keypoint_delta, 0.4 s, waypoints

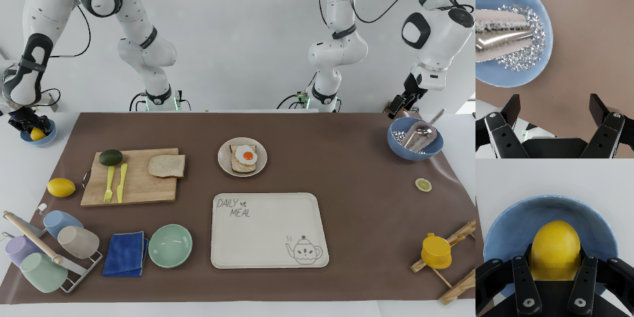R -822 859 759, 1 100 1, -100 1 -7, 53. L 587 682 713, 0 100 0, -85 0 -52, 84. Camera 889, 1 80 60, 100 -1 0

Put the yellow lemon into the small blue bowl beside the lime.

R502500501514500499483500497 L500500500496500498504500502
